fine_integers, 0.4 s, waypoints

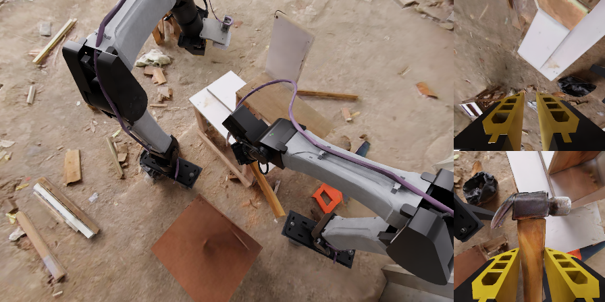R 123 38 111, 27 28 -92, 77 -64 3, 33. L 320 279 236, 33 0 -94, -92 -24 -32, 18. Camera -120 -33 692, 34 19 -92, 44 -90 -3
12263,3768,11124,-26617,-12650,-5582,3302,31972,27943,23552,-22866,17969,-3916,1755

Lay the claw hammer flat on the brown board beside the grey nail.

14985,3458,22393,-23935,-15431,-5455,0,31990,27935,23562,-22861,17967,-3924,1774
